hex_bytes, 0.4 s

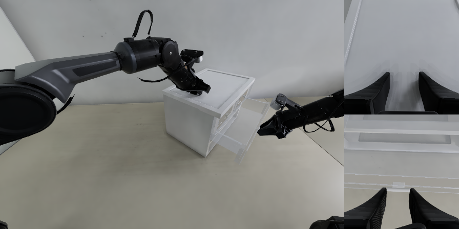R 331 352 346, -49 80 35, 66 7 75, 29. L 76 218 432, 47 72 51, 73 0 -69, 39. Camera 462, -3 61 79, 100 4 0

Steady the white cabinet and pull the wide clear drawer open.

6C47F772480575F809FFF8008008008008008009E9
